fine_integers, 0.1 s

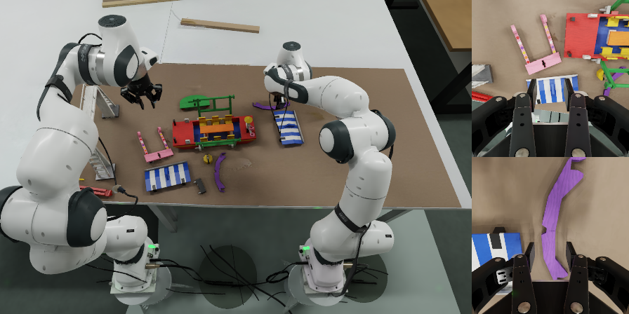R 668 -221 32, -1 2 -100, 99 13 -1, 45. L 442 299 301, 0 0 -100, 15 -99 0, 36. Camera -189 -7 1126, 46 -1 -89, 0 -100 2
66800,-22064,3201,-20595,-23499,-84,4486,44233,29892,30125,-31305,-2302,52,3588

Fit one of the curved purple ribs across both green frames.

66731,-22123,2613,-20623,-23475,-85,4436,44230,29892,30134,-31300,-2308,61,3558
